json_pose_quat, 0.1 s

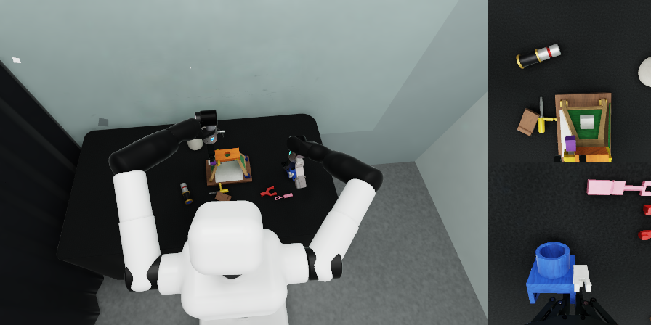R 510 -274 50, 16 4 -99, -17 99 1, 6. L 504 84 200, -1 4 -100, 100 7 -1, 24. Camera -132 -21 1238, 50 -3 -87, -6 -100 0
{"right": {"position": [0.510, -0.274, 0.050], "rotation": [0.083, -0.083, 0.993, 0.012], "gripper": 0.006}, "left": {"position": [0.504, 0.084, 0.200], "rotation": [0.017, -0.681, -0.732, -0.011], "gripper": 0.024}}

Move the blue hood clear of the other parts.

{"right": {"position": [0.510, -0.274, 0.042], "rotation": [0.083, -0.084, 0.993, 0.013], "gripper": 0.000}}
